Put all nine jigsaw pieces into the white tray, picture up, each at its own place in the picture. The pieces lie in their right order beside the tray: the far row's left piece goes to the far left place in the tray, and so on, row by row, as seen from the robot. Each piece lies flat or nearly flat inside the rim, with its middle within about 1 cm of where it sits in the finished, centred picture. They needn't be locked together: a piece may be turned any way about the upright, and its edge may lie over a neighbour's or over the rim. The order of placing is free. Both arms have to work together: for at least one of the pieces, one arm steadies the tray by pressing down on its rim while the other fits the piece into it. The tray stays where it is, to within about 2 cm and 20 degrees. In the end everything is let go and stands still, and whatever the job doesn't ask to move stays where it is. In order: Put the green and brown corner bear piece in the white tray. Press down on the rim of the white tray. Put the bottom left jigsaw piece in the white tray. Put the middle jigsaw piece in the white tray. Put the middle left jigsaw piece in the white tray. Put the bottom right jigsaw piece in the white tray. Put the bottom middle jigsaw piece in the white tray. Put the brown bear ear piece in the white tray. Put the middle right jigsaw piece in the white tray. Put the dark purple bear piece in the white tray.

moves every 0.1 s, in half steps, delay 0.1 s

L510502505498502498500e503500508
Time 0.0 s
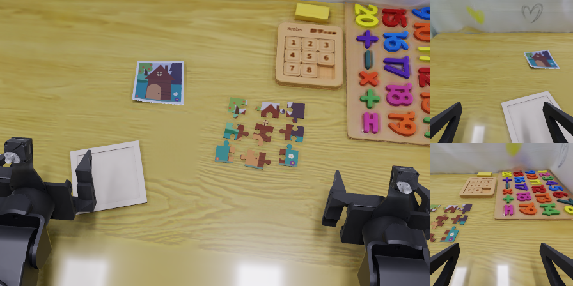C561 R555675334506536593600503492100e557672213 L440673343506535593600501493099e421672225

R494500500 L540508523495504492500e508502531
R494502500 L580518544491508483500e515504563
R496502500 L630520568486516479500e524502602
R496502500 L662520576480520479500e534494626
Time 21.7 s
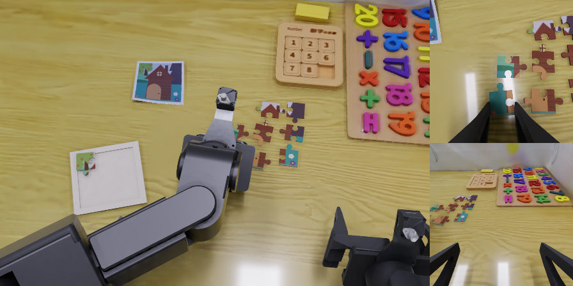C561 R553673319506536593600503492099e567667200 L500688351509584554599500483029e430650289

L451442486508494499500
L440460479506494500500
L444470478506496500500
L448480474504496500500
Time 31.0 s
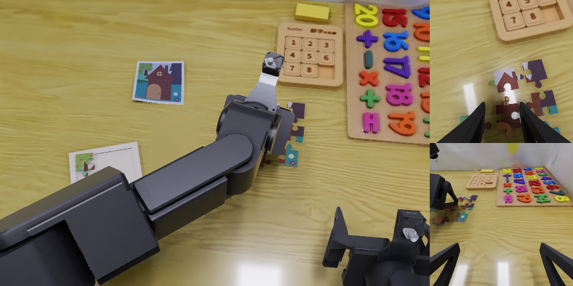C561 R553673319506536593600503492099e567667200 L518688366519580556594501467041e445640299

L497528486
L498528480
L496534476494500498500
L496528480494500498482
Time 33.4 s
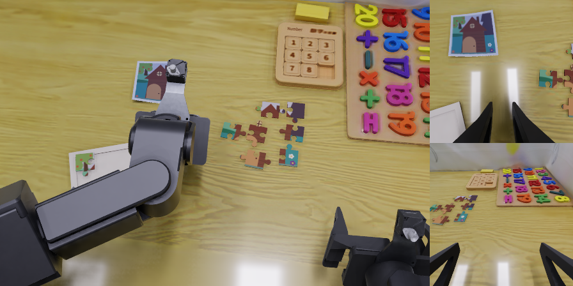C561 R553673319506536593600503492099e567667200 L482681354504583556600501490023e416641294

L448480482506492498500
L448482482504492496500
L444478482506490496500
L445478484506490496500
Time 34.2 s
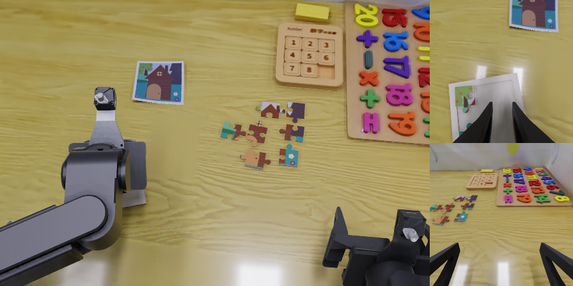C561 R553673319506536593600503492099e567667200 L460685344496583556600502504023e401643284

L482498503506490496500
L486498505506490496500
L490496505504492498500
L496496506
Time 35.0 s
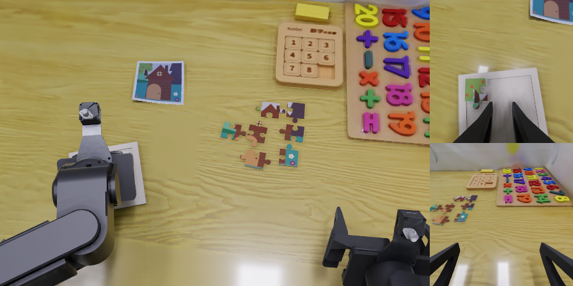C561 R553673319506536593600503492099e567667200 L456689343493582557599502510023e399646279

L499500510
L503496510
L505494508
L505492508
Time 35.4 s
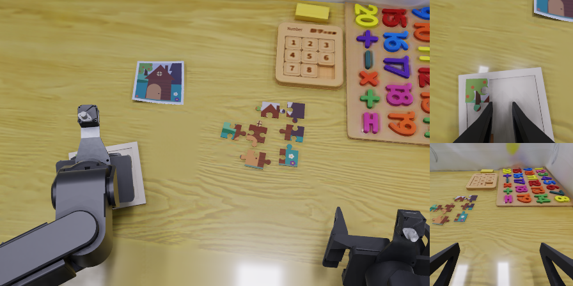C561 R553673319506536593600503492100e567667200 L455690343493582557599502510023e399647279

L503492508
L503492508
L505492508
L506494506
L508494503
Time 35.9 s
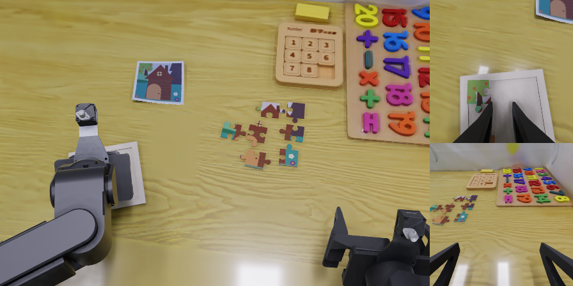C561 R553673319506536593600503492100e567667200 L455689344493581558599501511023e399647279

L504496502
L502496502
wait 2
L502484504
L503472508
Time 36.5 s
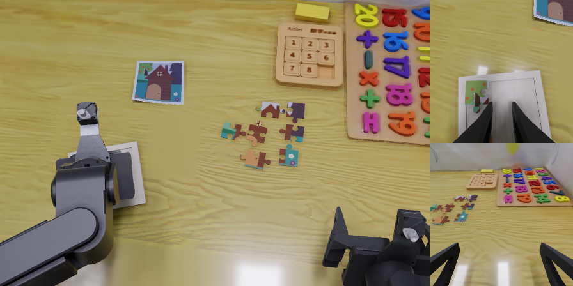C561 R553673319506536593600503492100e567667200 L455689344493582557599500512023e400646279

L525460518504510502518
L553448532506520502518
L569454535506520502511
L577468530506516500500
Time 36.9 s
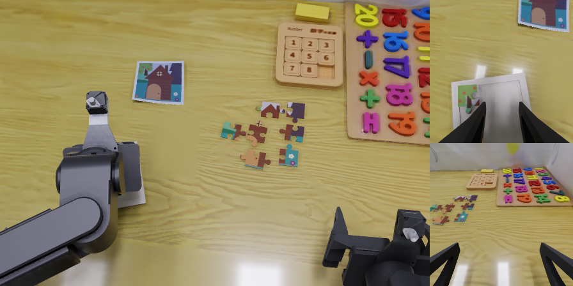C561 R553673319506536593600503492100e567667200 L463683347499582557600499504040e403644284

L576480526504514502500
L546488521502510504500
L544488527504510504500
L554492530502510504500
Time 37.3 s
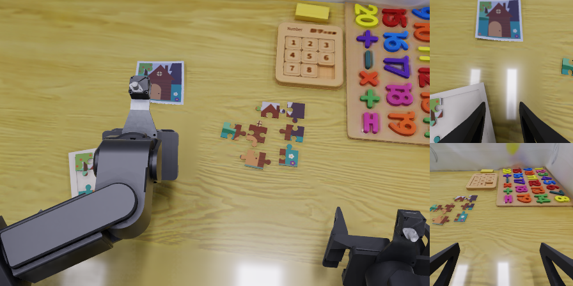C561 R553673319506536593600503492100e567667200 L475681350504582557600499495041e412643290

L573494530502514504500
L554492522502510502500
L542496523502508502500
L550500526502510504500
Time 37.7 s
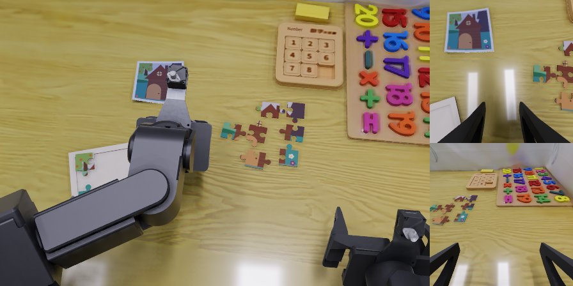C561 R553673319506536593600503492100e567667200 L487681353508582557599499487041e420643294

L569494531502512502500
L556490522502510502500
L544492525502508504500
L548498528502510504500
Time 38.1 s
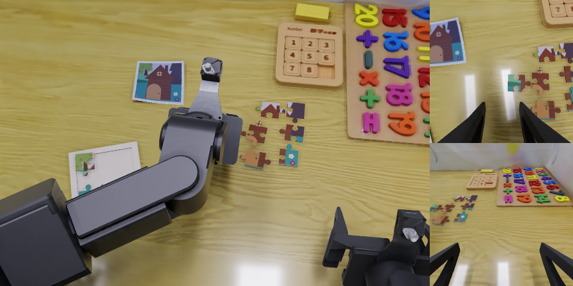C561 R553673319506536593600503492100e567667200 L498681357512582556598499480041e429642297

L565494531502512502500
L552490522502510502500
L534500521502508504500
L526510522502510504500
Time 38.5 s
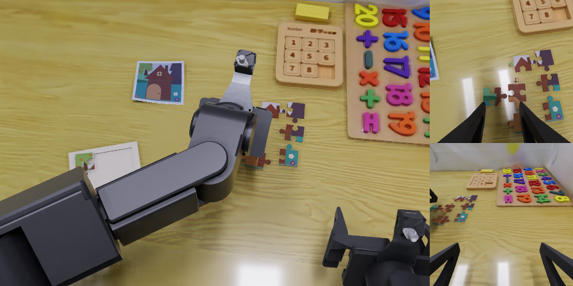C561 R553673319506536593600503492100e567667200 L509681360518582555596498472041e436640299

L526514520502510504500
L523504516502508504500
L515502515
L511502515
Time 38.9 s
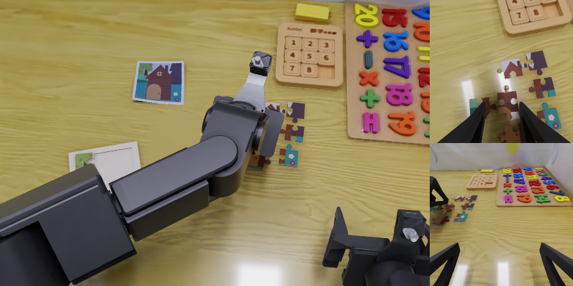C561 R553673319506536593600503492100e567667200 L514684362520582554595499468041e440640300

L513506511
L511504511
L509502509
L505502510
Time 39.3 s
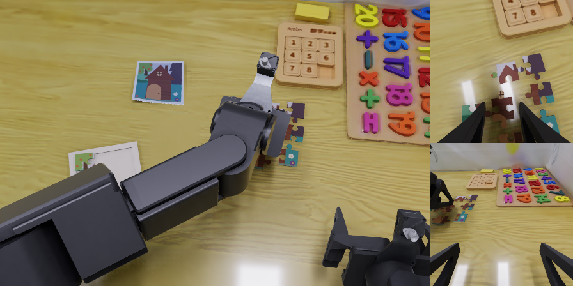C561 R553673319506536593600503492100e567667200 L516687363519582554595499467041e443639300

L503506510
L501504508
L498502506
L500498504
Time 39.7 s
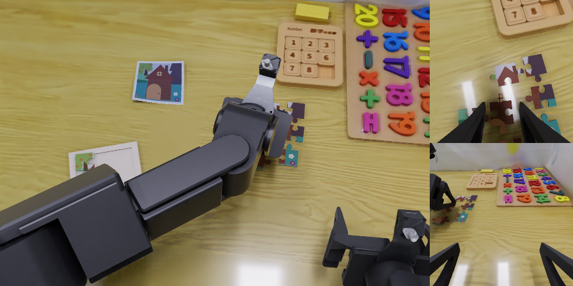C561 R553673319506536593600503492100e567667200 L517688363519582554595500467041e444639300

L500496504
L502496504
L502496504
L500496504
L500496504
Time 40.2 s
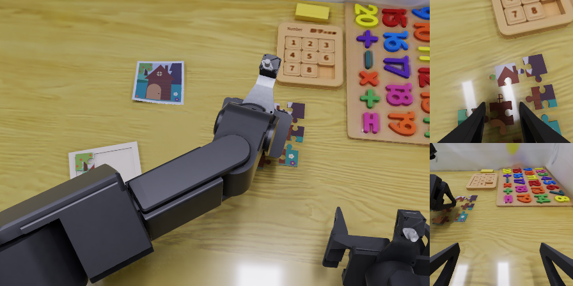C561 R553673319506536593600503492100e567667200 L517688363519582554594500467041e444639300

L500496504
L498496504
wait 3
L500506500
L500510498500498500500
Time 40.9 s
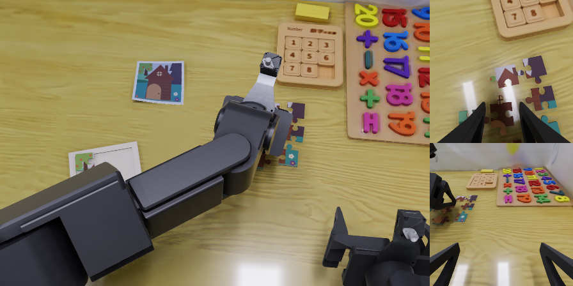C561 R553673319506536593600503492100e567667200 L517687364519581555594500467041e444639300

L500516498
L504520494
L501524492
L499522492
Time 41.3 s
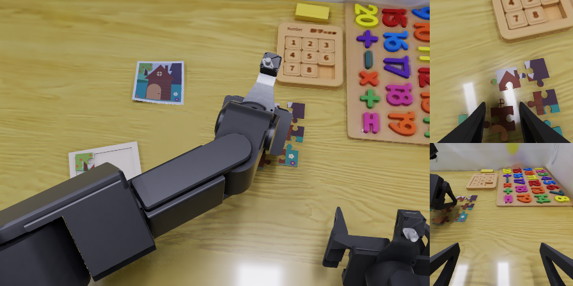C561 R553673319506536593600503492100e567667200 L517688365519581556595501468041e445639300

L495524488
L495528484
L492532481
L488534481
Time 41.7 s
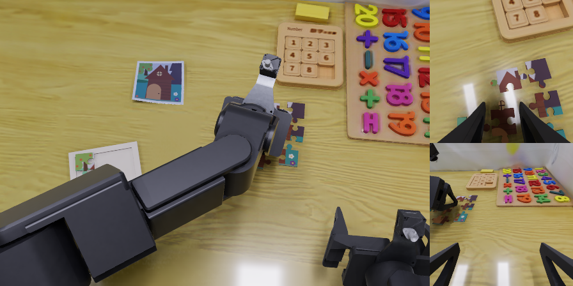C561 R553673319506536593600503492100e567667200 L517690365519580556595501467041e445639299

L491528485496498500483
L489526485496498500483
L489526485496498500490
L489524487
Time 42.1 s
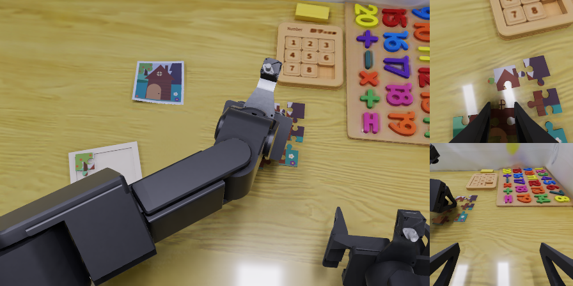C561 R553673319506536593600503492100e567667200 L517690365520580557594500467028e445640299

L487526485e492504497
L487526485e492504499
L496496504494500504506
L508466521494500504500
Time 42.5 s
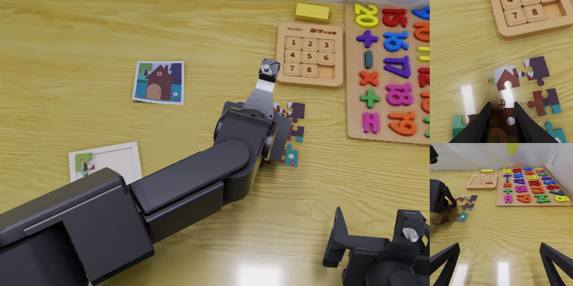C561 R553673319506536593600503492100e567667200 L517690364520581556595499468028e444639300

L481446516500494502500
L458432499504488500500
L442446482504492498500
L434464483506494500500
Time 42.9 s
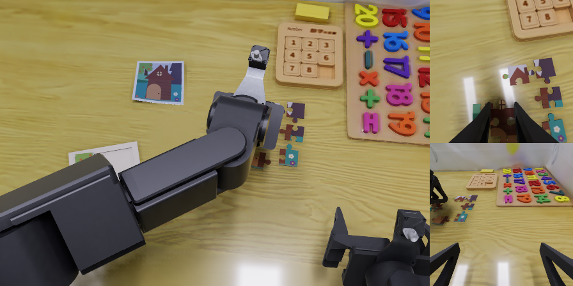C561 R553673319506536593600503492100e567667200 L509683364514583554597499475028e439637301

L436474477506494500500
L458484477
L458498471502498498500
L444502470500494500500
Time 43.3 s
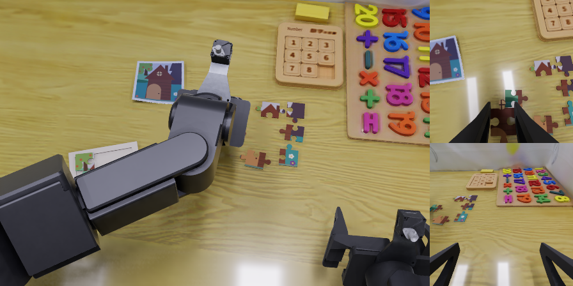C561 R553673319506536593600503492100e567667200 L498679361512581557598500480028e427637300

L429502469500492500500
L448500480
L454498477502496500500
L448494474502494498500
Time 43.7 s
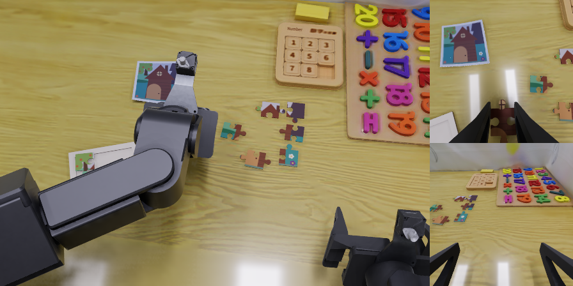C561 R553673319506536593600503492100e567667200 L487679357509582557599500485028e417638297

L430496471502492500500
L442502478502494500500
L452496480502496498500
L446494474502492498500
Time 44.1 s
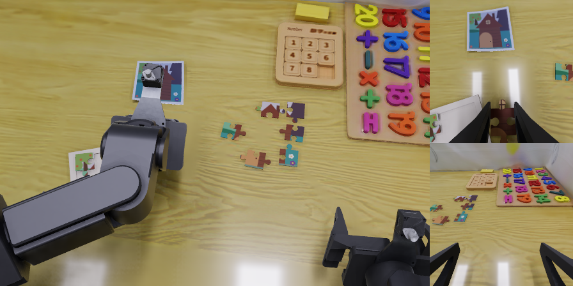C561 R553673319506536593600503492100e567667200 L476680352506582557599501489028e408639292

L428494474502490498500
L442496482502494500500
L455506483502492498500
L465512485502490498500
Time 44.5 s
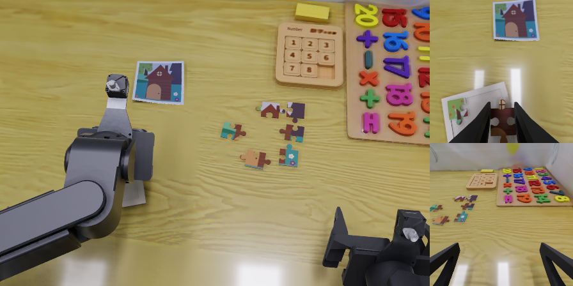C561 R553673319506536593600503492100e567667200 L465680349502581558600501494028e400639287

L464520481500490498500
L465520487500490500500
L473514492502490498500
L479512494502490498500
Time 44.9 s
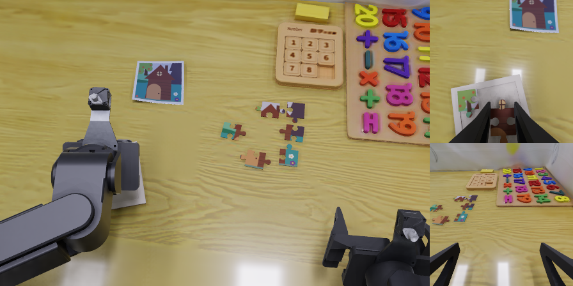C561 R553673319506536593600503492100e567667200 L459684346499581558600501500028e398641284

L482510495500492500500
L488510497
L490510499
L486516497
